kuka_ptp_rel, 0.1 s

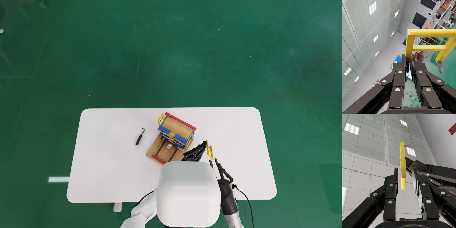R joints -160 55 126 59 41 -84 50, 405 -192 330, 88 34 32, -14 85 -51, 22. L joints 150 -89 -154 -71 25 40 126, 474 -148 369, 70 -65 29, -13 -52 -84, 8. Camera 75 8 1393, 47 1 -88, 4 -100 1

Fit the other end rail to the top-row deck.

R: PTP_REL {A1 0.21, A2 -0.11, A3 0.05, A4 0.68, A5 0.14, A6 0.73, A7 -0.31}
R: GRIP(22.8)
L: GRIP(0.0)
